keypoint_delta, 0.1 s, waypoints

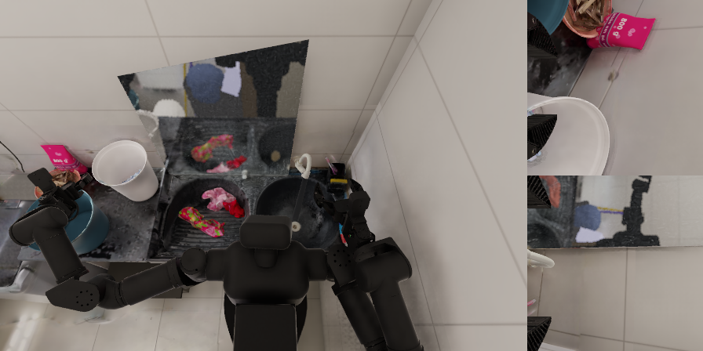R 234 805 439, -13 27 95, 99 0 14, 105. L -765 953 524, -28 57 77, 88 -16 44, 61. Camera 1275, 0 87 50, 100 0 0

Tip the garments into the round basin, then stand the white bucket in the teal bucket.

L501517545519506498505502505
